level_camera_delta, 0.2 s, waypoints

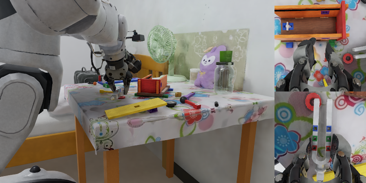R -62 159 788, 9 88 47, 99 -3 -13, 39. L -3 97 954, 67 71 -22, -31 0 -95, 18. Camera 207, 0 20 98, 100 0 0

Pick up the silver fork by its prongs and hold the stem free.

R483498513500456499489 L500500500500500500501
